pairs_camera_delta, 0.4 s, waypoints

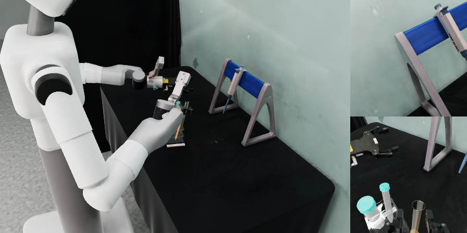R 38 -34 1223, 31 -11 95, 91 32 -26, 34. L 73 -161 1465, 99 3 12, 4 83 -55, 69. Camera 803, 0 -84 -55

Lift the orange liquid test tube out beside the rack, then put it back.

R: position x=-15 y=+5 z=-43 rotation rx=+0.0 ry=-0.2 rz=+0.3 grip=+29
